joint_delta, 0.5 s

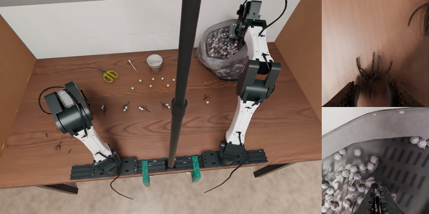R joints -14 118 116 -39 -2 -1, 559 -386 270, 74 -15 -65, -21 -98 0, 1. L joints 26 103 52 -26 -15 -50, 277 442 19, 7 34 -94, 98 -20 0, 27. Camera -199 43 879, 51 -3 -86, -8 -100 -2

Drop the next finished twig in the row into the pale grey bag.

R500529515497522515499 L501514495504502501499
